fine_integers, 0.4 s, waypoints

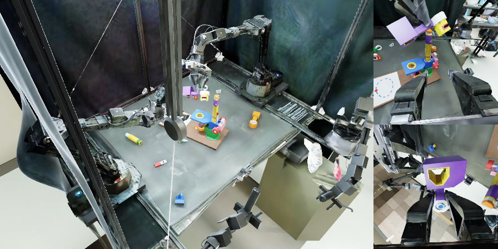R -37 42 319, -50 54 -67, 3 -77 -64, 18. L -57 135 264, -17 -94 -30, -98 13 15, 38. Camera -682 661 1017, 54 -46 -71, -66 -75 0
-3739,4214,31904,-23866,-2636,6311,1760,-5665,13513,26359,13716,-14063,8301,3818

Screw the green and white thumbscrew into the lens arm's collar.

-3676,3773,32877,-23409,-6879,4802,0,-4593,14302,20770,12155,-17440,6887,3859
